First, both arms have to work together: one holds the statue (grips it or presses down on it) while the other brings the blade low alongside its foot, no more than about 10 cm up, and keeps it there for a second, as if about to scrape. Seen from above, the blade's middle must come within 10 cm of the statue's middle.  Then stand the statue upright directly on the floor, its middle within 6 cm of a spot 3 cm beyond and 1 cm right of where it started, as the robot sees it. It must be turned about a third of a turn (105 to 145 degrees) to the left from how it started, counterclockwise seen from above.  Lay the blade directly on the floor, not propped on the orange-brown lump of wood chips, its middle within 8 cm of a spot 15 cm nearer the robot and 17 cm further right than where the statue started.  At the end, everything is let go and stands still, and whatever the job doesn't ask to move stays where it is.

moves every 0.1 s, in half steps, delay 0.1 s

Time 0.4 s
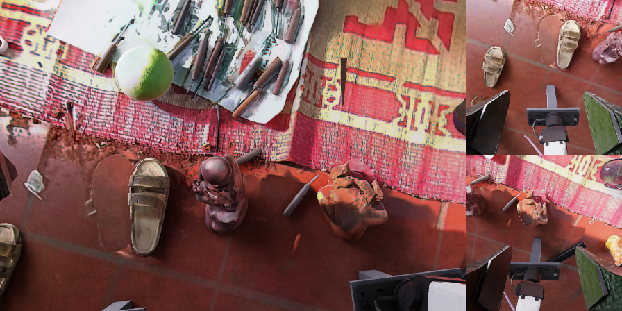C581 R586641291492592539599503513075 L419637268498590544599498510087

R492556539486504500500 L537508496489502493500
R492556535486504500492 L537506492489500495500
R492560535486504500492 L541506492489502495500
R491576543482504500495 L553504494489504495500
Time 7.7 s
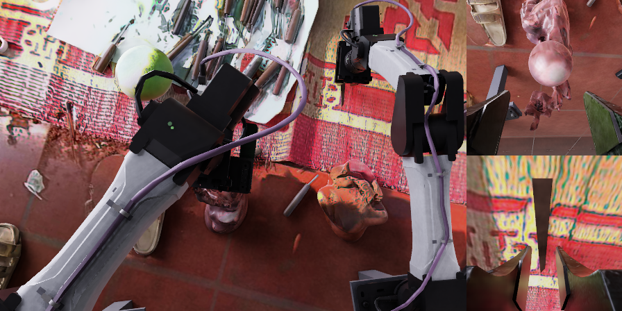C581 R573769342501598522600500495029 L491672268509599506599492487087

R499516512 L510546521507498493500
R499514510 L508534517507498495500
R499510508 L508530517507498495500
R501508510 L506526515507498495500
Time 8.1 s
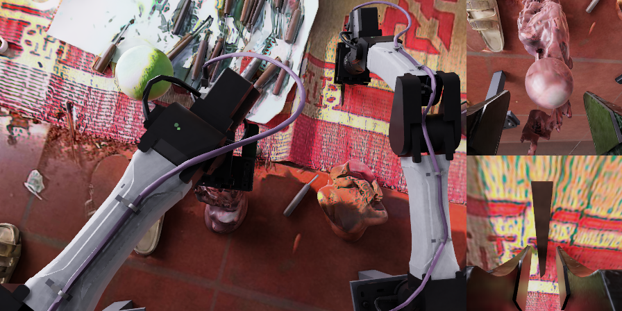C581 R573771343501598522600500495029 L492678269510599508599491488087

R499510510 L505530513505498494500
R499512508 L503528510
R500514504 L505524511
R500518502 L503524510
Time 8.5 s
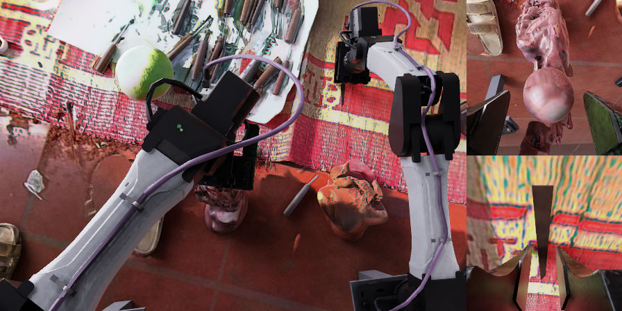C581 R573771343501597523600500495029 L493681270510599509599491488087

R500524502 L503526508
R500524502 L501522508
R500524500 L503516508
R500524498 L503510508
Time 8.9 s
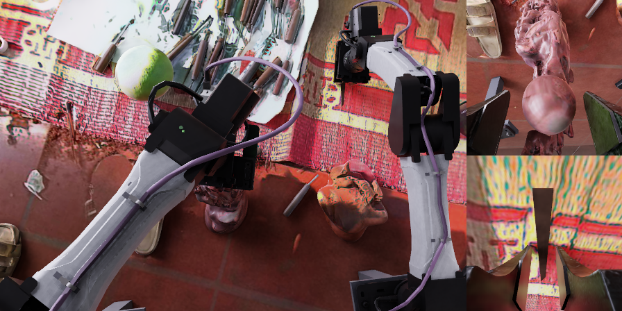C581 R573771344501597523600500495029 L493684270511599509599491488087

R500524498 L501510506
R500524496 L500510504
R500524496 L500510504
R499524494 L500508504
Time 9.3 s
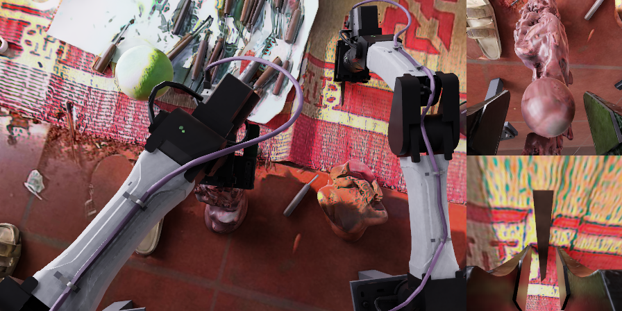C581 R573771344501597524600500495029 L493684271511599510599490488087

R499524494 L502502504
R499524494
R499524494
R499524494
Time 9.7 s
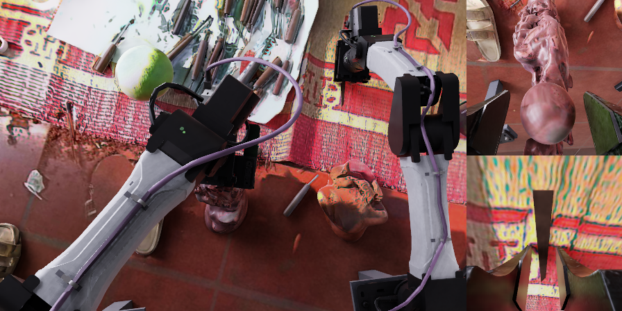C581 R573771344501597524600500495029 L493685271512599510599490488087

R501524494
R501524494
R501524494
R499524494
R499524494
R499524494
R499524494
R499524494
R499524494
R501524494
R501524494 L498494498500500500485
R499524494 L498492498500500500485
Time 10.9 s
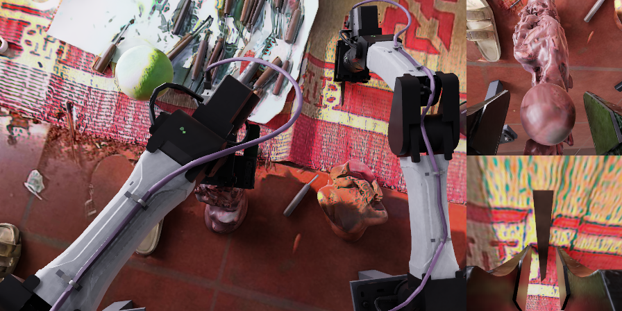C581 R573771344501597524600500495029 L493685271512599510599490488084

R499524494502500500471 L500492500500500500460
R499524494502500502471 L500492500500500500460
R499524492500500502486 L500492500500500500460
R497524490500500504488 L498492502502500500460
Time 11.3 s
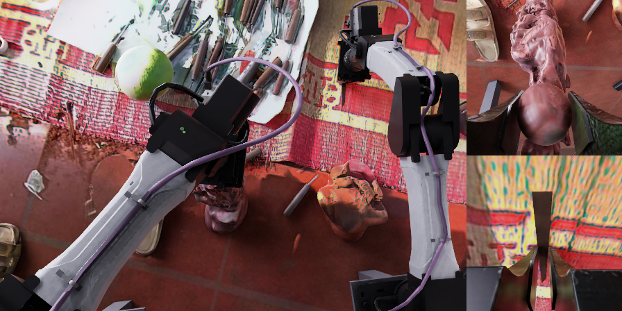C581 R573771345503597525600499494012 L494685271512599510599489488050

R497524490500500502488 L498492502502500502460
R497524490500500502488 L498492502502500502460
R493494487 L498492502
R490464485498498504490 L498494502
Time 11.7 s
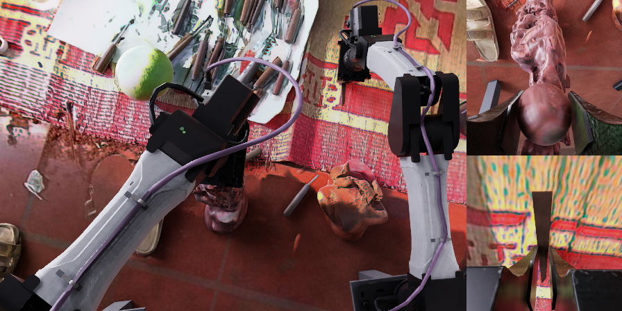C581 R573771345503597525600499494012 L494685271512599510599489488050

R490460483 L498492502
R469448470495496506490 L498494500
R448434460493494509490 L498494502
R433424452491492511490 L498494502
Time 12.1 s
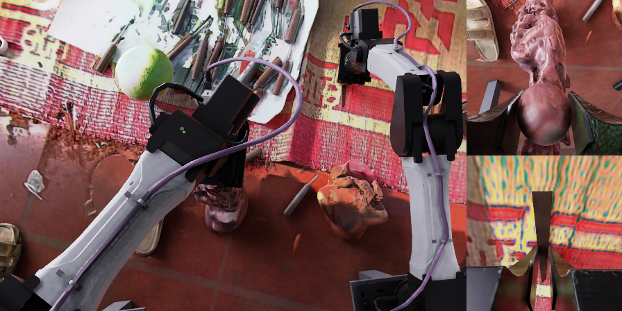C581 R573770344502596527600499494012 L494685271512599510599489488050

R419430433485490512490 L500494502
R415438432487490513490 L500494502
R421434447493492513490 L500494502
R424434457498494514490 L500494502
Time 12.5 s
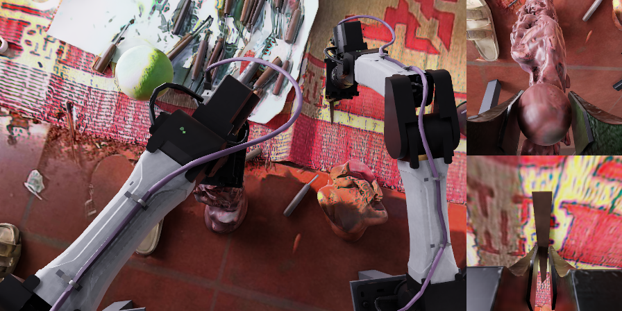C581 R563769330498599517600502499012 L494685271512599510599489488050

R426436464502494514490 L500494502
R425442468504494517490 L498494502
R425444470506494517490 L498494502
R423446467506494519490 L498494502
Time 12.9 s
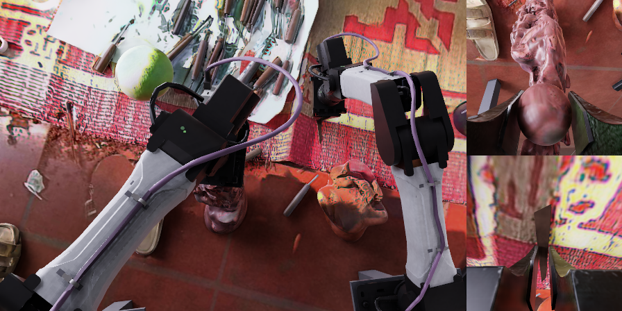C581 R554769318495599510600505502012 L494685271512599510599489489050

R426448464504494519490 L500494502
R424450459506492519490 L500494504
R425452453506492519490 L502494504
R425450453508492521490 L502496504
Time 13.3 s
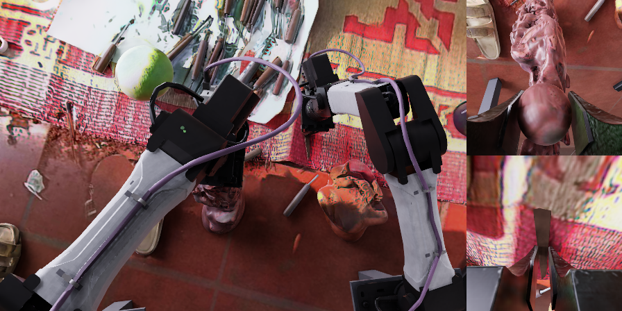C581 R546769307490599508599509505012 L493685271511599510599490490050

R422446463512492523490 L504496502
R421444467513492526490 L506496503
R421444469515492528490 L506496503
R417442469519492530490 L506496503
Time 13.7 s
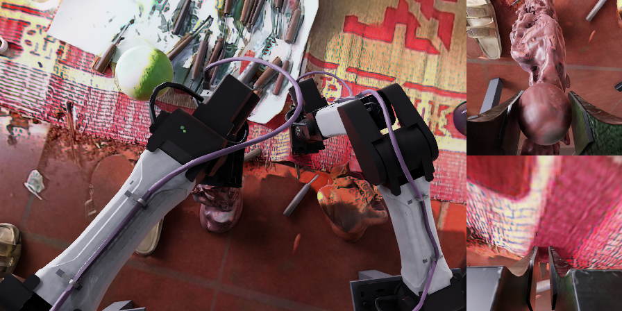C581 R539769294485599505598515509012 L493685271510599510599491489050

R413440468521490532490 L504496504
R413440470520490534490 L506496503
R410438476520490534490 L506496503
R415438485520492534490 L506496503
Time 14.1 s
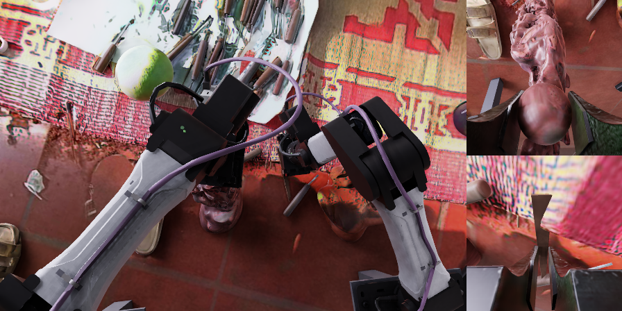C581 R532768282477597507596522515012 L493685271510599510599491489050

R420438491519492532490 L504496504
R428440498517494530490 L504498502
R435442503515494526490 L506498503
R441444508513496524490 L506498503
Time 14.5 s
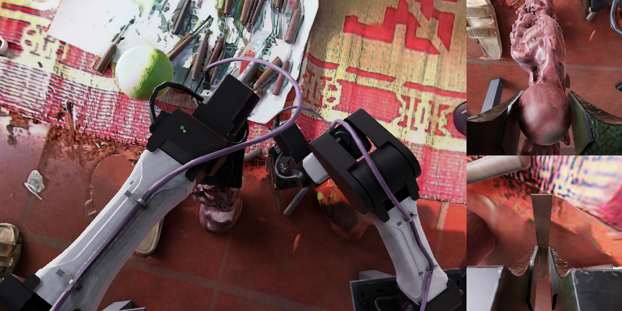C581 R525767275468594509594530519012 L493685271510599510599491488050

R443446510512496521490 L506496503
R447448510510496519490 L504498502
R451450511510496517490 L504498502
R453450507508496515490 L504498502
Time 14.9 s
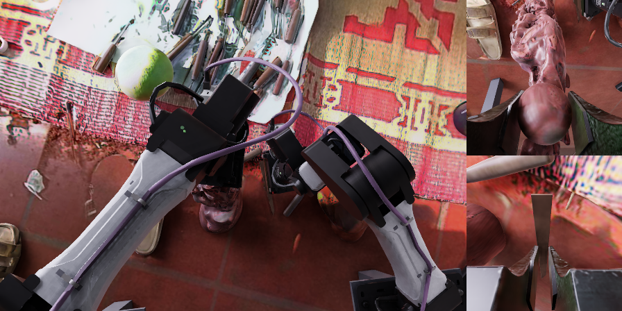C581 R521766274465593511592533521012 L493685271510599510599491488050

R455452505508496515490 L504498500
R457452507508496515490
R462452512508498515490
R468452515509498513490
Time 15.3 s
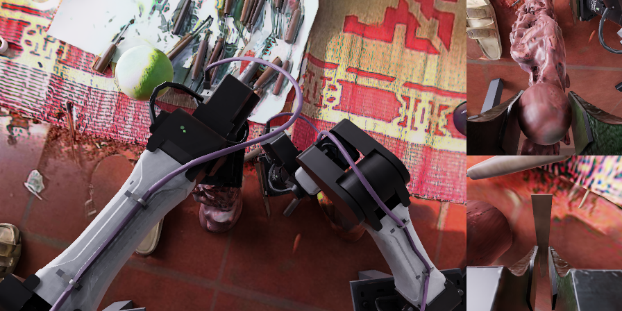C581 R519766272463592512592534522012 L493685271510599510599491488050

R470452515507498513490
R470454515507498513490
R470454515507496511490
R470454515507496511490
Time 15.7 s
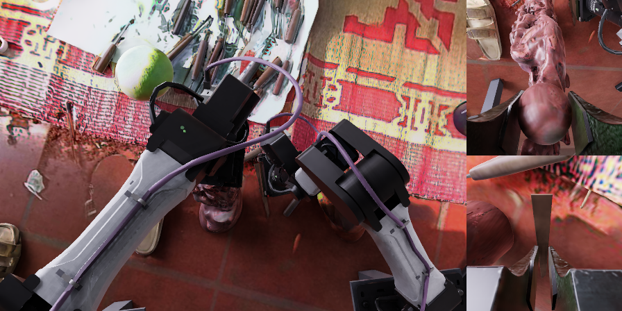C581 R518765272463592512591534521012 L493685271510599510599491488050

R472456515507496511490
R481468512505498509490
R491482505
R498496498
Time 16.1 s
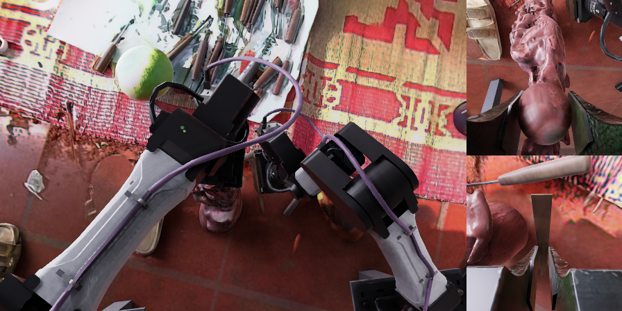C581 R515760275458590514590538524012 L493685271510599510599491488050

hold
hold
hold
hold
hold
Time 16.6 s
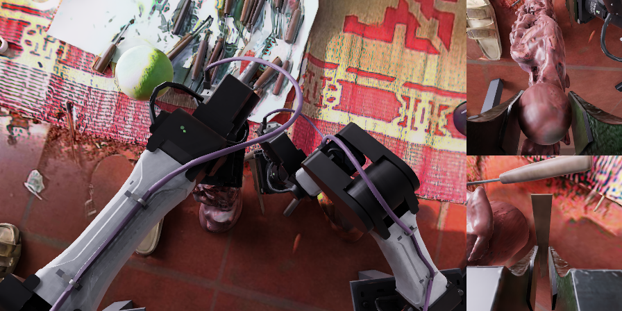C581 R515760274458590514589538524012 L493685271510599510599491488050

hold
hold
hold
hold
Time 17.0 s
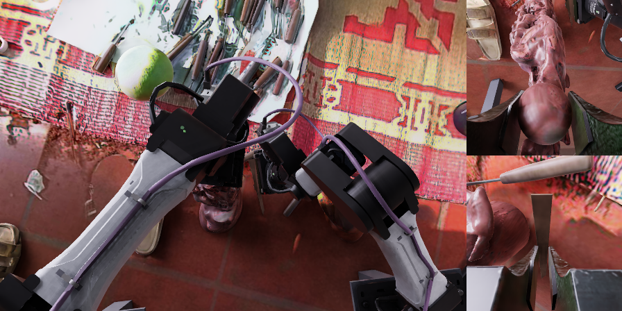C581 R515760274458590514589538524012 L493685271510599510599491488050

hold
hold
hold
hold
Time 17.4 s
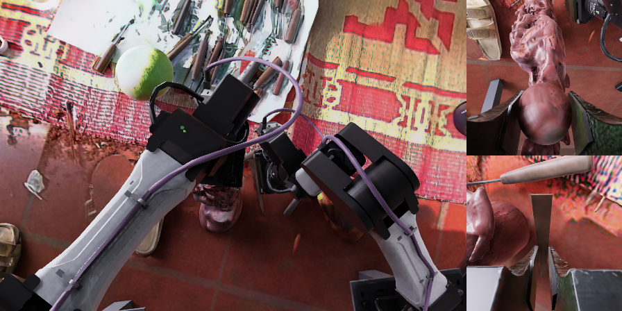C581 R515760274458590514589538524012 L493685271511599510599491488050

hold
R496500496 L496502500500500498490
R493500491 L492504501
R491500487 L490506501498500496490
R491500487 L486510498
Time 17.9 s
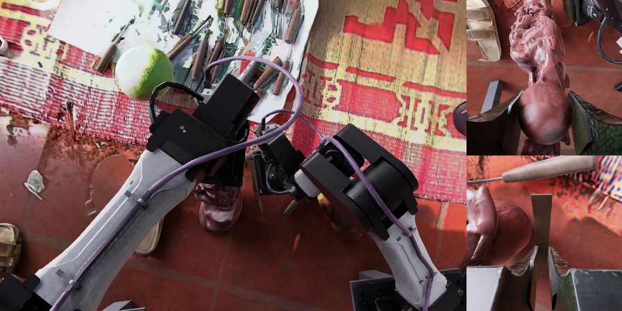C581 R514760273458590514589538524012 L493685271511599511599490488050

R495500493 L482510496
R496500498 L483512494496502498490
R496500500 L483512494
L485512494
